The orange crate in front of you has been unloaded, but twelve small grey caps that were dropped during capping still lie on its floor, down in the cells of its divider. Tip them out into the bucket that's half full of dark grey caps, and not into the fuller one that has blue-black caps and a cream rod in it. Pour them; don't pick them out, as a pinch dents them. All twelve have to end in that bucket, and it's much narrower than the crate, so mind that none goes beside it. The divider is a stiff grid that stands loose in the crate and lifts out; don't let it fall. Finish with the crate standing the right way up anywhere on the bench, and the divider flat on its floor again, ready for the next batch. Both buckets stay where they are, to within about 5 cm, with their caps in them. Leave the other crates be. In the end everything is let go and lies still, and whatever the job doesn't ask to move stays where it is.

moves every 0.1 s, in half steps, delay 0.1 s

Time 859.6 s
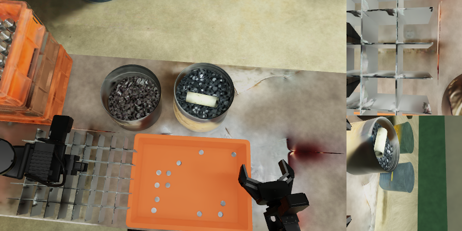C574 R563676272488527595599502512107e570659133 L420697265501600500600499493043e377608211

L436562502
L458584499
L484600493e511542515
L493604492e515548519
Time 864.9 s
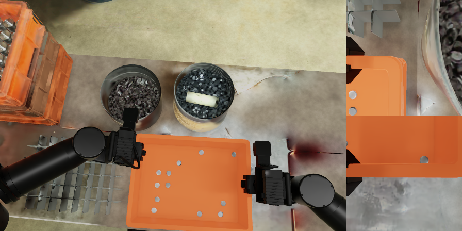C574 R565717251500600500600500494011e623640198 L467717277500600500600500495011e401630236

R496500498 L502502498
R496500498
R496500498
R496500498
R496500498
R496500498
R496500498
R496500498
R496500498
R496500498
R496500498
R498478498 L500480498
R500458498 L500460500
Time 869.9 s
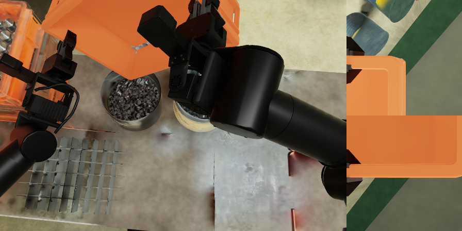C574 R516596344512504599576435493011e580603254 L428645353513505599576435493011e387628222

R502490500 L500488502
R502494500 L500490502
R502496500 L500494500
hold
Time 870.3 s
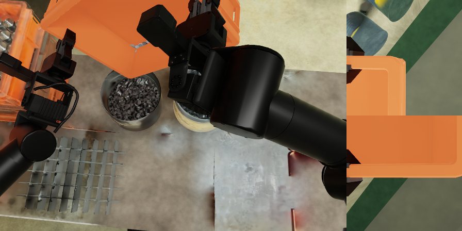C574 R516595344512504599576436493011e580602254 L428643353513504599576435493011e387628222

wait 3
R497502482506498498490 L499502490508498499490
R494504464512498497490 L497504478514498499490
R491514451516496497490 L496518464516496497490
R490522443520492495490 L495524454518494497490
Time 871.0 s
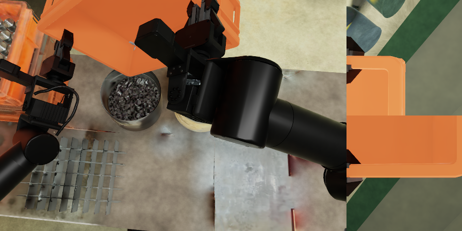C574 R515593338511496599576436489011e582604253 L427641351511496599575435489011e387630220

R494524440522490495490 L499526450520492497490
R498526442520490495490e531562480 L501530450520492497490
R500530444520492497490e529568478 L503532450518492499490
R502534444520492499490 L503530450518492501490
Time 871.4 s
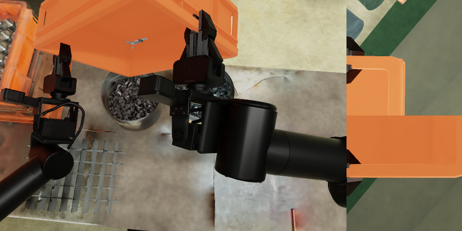C574 R513594326504479598575436483011e588613250 L425643341504478598575436483011e389636217

R506536439520492499490 L505530452520494499490
R506536437520494497490e530558468 L507530453520494499490
R508540437522494497490e526566464 L507532453520494501490
R508546437520494499490 L507534455520494501490e539556483
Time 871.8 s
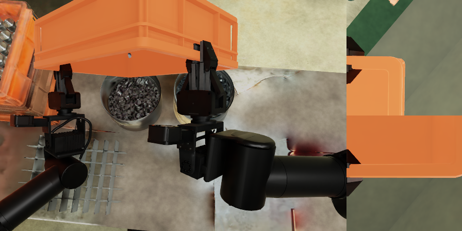C574 R514599314499462592576440476011e594622245 L425644331499462592575439476011e394644216

R510550439520494499490 L509536455520494501490e543558481
R510548439520494499490e527554456 L507536455520494501490
R512550441520496499490e523560450 L509534457520494503490
R514556441520496501490 L509536459520494503490
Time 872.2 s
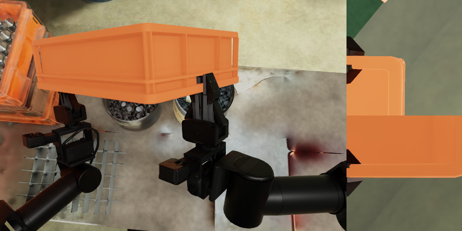C574 R516605301495446584577444469011e600632237 L426647322495446584577445468011e402654214

R513552451518496501490 L508532465516496501490e555550476
R512546463514498499490e513540459 L508530471512496501490e550546473
R505530480506498500490e506534470 L503526482
R504520496 L504522496
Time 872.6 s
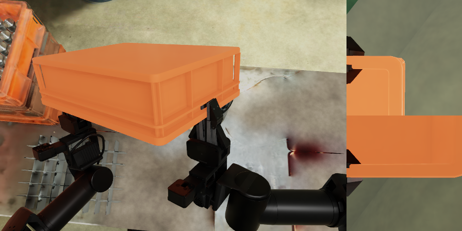C574 R518613291493435576579450464011e603638231 L427651316493435576579450464011e411662211

R500506502 L502510500
R500504502 L502508500
R500504502 L502508500
L502508500
L502508500
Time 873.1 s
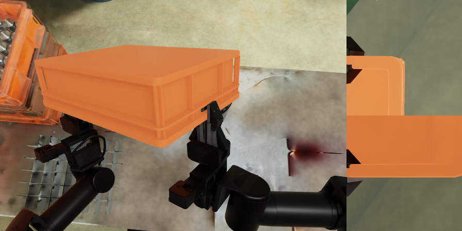C574 R518614291493436576579450465011e604640229 L427652316493435576579450464011e412663210

L502506500
L502504500
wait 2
R497486516494502498490 L501496512492502499490
R494474530486504499490 L497490522486504499490
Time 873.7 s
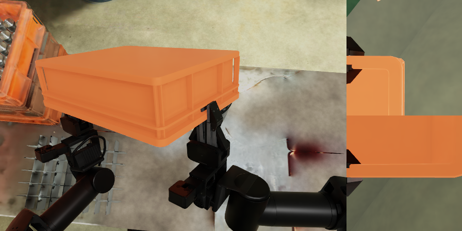C574 R518614291493436576579450465011e604640229 L427652316493436576579450465011e412663210

R486448561476506498490e465512518 L493472543476508500490
R482432585466508498490e442510534 L490462559466508498490e430450497
R489430601460510503490 L493456571462512501490e428438501
R485432609458510503490 L491454575462512501490
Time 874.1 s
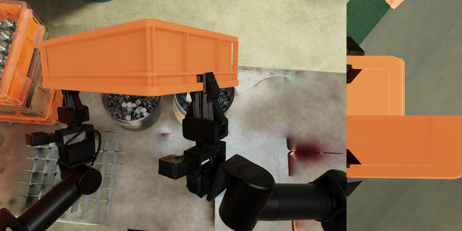C574 R516608304496452588576441472012e597641233 L427652325496453588577442473011e402656210

R492440615458514505490 L494454585460514503490
R497444612460516507490 L496448588462514505490
R507454612460516507490 L500450588462514507490
R514460613460516509490 L504452588462514507490
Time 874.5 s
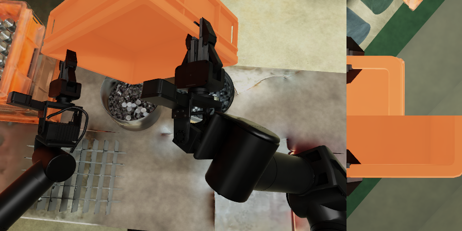C574 R514599331506488599574435487011e576633247 L427649343508489599575435487011e390641214

R541454577464508508490 L526434536468506508490
R567444540469500510490 L549418487473500510490e482460507
R583446486479498509490e567422510 L566420439480498507490e479472487
R583456450486496507490 L568430411486496507490
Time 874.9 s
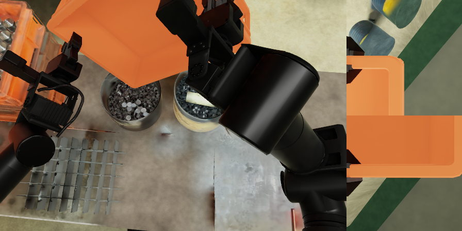C574 R522594344511513598577437500011e569620253 L433641349511514598578437500011e387632218

R592484432482496507490e613450480 L577458391484500507490
R597506425479496509490e610470471 L582472384482502507490
R597538417479498511490e613500454 L576494383483502511490
R592560414479498513490 L572508383483502513490
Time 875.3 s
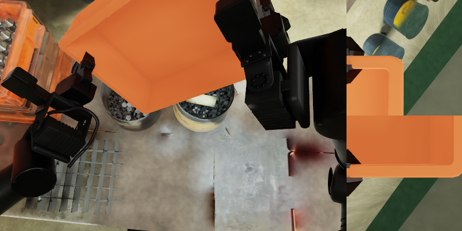C574 R540592331507528596582443511011e590612249 L448633326506529595582444512011e383628214

R579582417479500513490 L561524386481502513490e505520492
R571586417481500511490 L555530390481502513490e510528495
R563592416479502511490e604512405 L549538395479502511490
R558598414475504512490e601498395 L545542397475504512490
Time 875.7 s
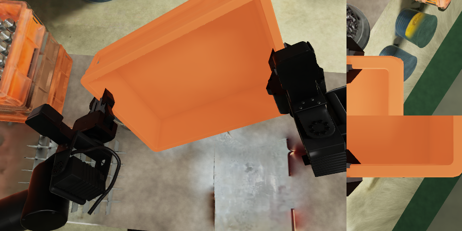C574 R555607314502542591587454519011e610617235 L459638303502542591587454519011e384630213

R546604413470506508490 L534546406471508510490
R536610413466508508490 L522552412469508510490
R528610412465510510490e552484414 L515552423469510510490
R524612408464512508490e550470414 L511554431467514510490
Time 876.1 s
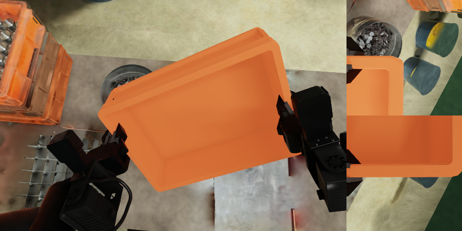C574 R563627296502560580591466524011e625617217 L465648284502561579591465524011e385632213

R522610404464514506490 L508556441469516510490
R520610404464516508490 L508556445469516510490
R518612405462516509490 L509562449469516510490
R516612403462516509490 L507566453469518510490
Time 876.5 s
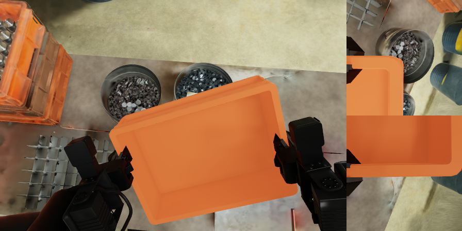C574 R567647278505577564595477521011e633612202 L467661272506579562595476522011e383629213

R510618405462516509490 L506574464467518510490
R508622411460516509490 L504582472467518510490
R501630432458518509490 L502596502465520510490e516502531
R495638448459522511490 L498604526463522511490e527504546
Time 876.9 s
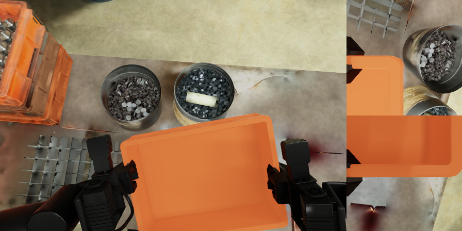C574 R569667263506589545598486515011e635609194 L469674266507590543598486515011e384630213

R481642459461524515490 L489604547467522512490
R475640460463524514490 L489606553469522514490
R476634464467520512490 L491606545473518512490
R476626468473516512490 L490604537479516511490
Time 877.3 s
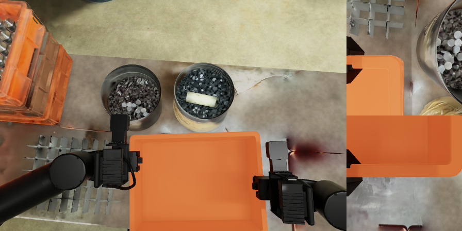C574 R567696255504598518600496500011e631624197 L468699273504599516600496500011e392633224

R484596477482510507490 L493580518488508507490
R491568485490504505490 L496556506494502504490
R495540488 L498534498e509498511
R495528488 L498522496e503492510
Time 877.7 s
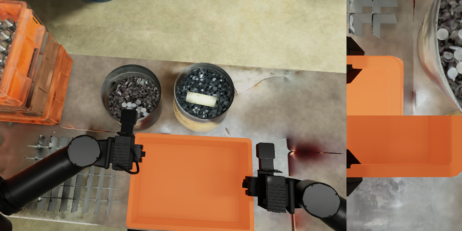C574 R565713252501600509600499495011e627633199 L467714277501600508600499495011e399637230

R493514490 L496508500
R493508490 L496502500
R495506490
R495506490
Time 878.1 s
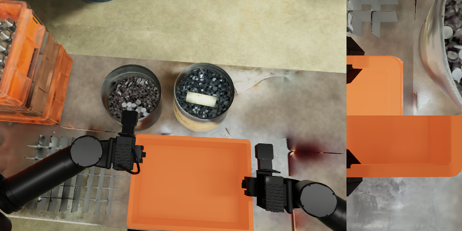C574 R565715252501600509600499495011e627634199 L467716277501600507600499495011e399636231

R495506492
R495504492
R498502494
R498502496
R498502496
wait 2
R500500498500500500540 L500500502500500500540
R500500498500500500540 L500500502500500500540
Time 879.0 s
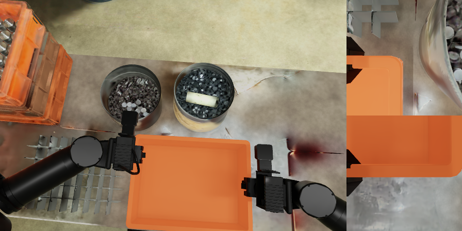C574 R565716251500600508600500494014e627634199 L467716277501600507600500495014e399636231

R500500500500500500540 L500502500500500500540
R502502500500500500521 L502504496500500500520
R502480500500500500508 L502484496500500500507
R502460502 L502464496e490476507
